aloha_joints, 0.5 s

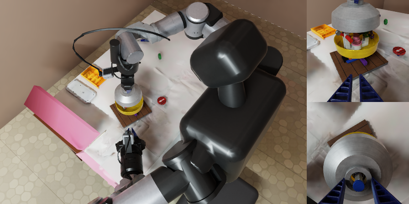R joints -105 -33 84 -73 -99 74 -69, 443 2 209, 13 12 -98, 68 -73 0, 40. L joints -40 77 -97 -117 -93 44 -54, 324 128 128, 67 -70 -24, -72 -69 0, 13. Camera -42 415 1153, 32 -39 -86, -78 -62 -1
[-0.695, 1.341, -1.701, -2.049, -1.618, 0.770, -0.948, 0.13, -1.839, -0.576, 1.466, -1.280, -1.724, 1.296, -1.200, 0.39]

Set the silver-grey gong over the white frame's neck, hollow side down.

[-0.695, 1.341, -1.701, -2.049, -1.618, 0.770, -0.948, 0.12, -1.821, -0.566, 1.477, -1.276, -1.709, 1.275, -1.196, 0.00]
